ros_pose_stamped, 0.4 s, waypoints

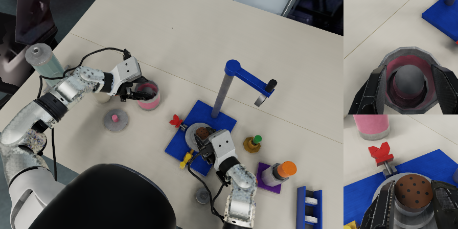R 328 8 54, 46 82 -34, 87 -49 0, 34. L 356 206 79, 58 -57 -58, -70 -72 1, 44. Camera 92 -37 697, 34 21 -92, 52 -85 0
right_pose: {position: {x: 0.3282, y: 0.0081, z: 0.0538}, orientation: {x: -0.706, y: -0.413, z: -0.496, w: 0.290}}
right_gripper: {position: 0.0342}
left_pose: {position: {x: 0.3556, y: 0.2058, z: 0.0786}, orientation: {x: 0.825, y: -0.331, z: 0.422, w: 0.178}}
left_gripper: {position: 0.0444}

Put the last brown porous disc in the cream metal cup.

right_pose: {position: {x: 0.3168, y: 0.0081, z: 0.0801}, orientation: {x: -0.649, y: -0.484, z: -0.531, w: 0.248}}
right_gripper: {position: 0.0280}
left_pose: {position: {x: 0.3416, y: 0.1856, z: 0.0992}, orientation: {x: 0.803, y: -0.359, z: 0.424, w: 0.214}}
left_gripper: {position: 0.0435}
